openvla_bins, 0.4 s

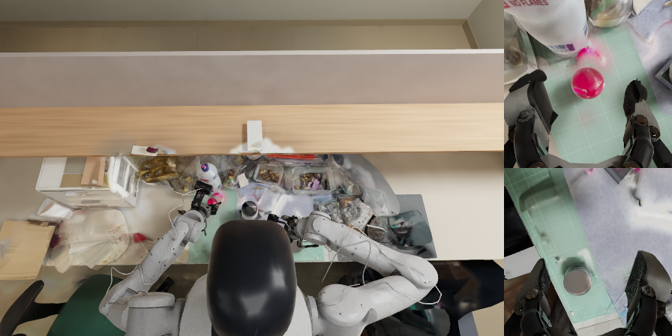R 126 259 1210, -42 22 88, 30 -88 36, 87. L -183 144 1273, 22 -31 93, 94 31 -12, 75. Camera 1343, 1 -39 -92

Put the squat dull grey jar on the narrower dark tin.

156 151 132 128 128 128 186 128 128 128 128 128 128 158
